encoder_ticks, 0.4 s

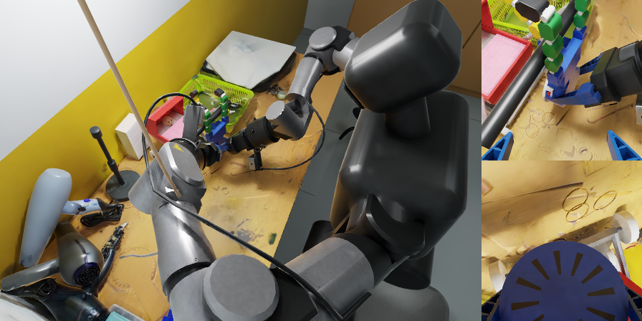R joints -79 -52 90 -121 163 -69 37, 469 -57 91, 74 17 -65, 12 92 38, 84. L joints -107 85 -98 -106 -29 -36 -34, 430 85 273, 27 -74 -61, -94 -34 0, 68. Camera 118 469 866, 27 -53 -81, -89 -45 0
1154,1451,3072,671,3903,1257,2472,84,829,3020,937,842,1720,1643,1666,68

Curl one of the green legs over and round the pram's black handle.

1154,1451,3072,671,3903,1257,2472,43,791,2953,941,896,1709,1572,1657,69
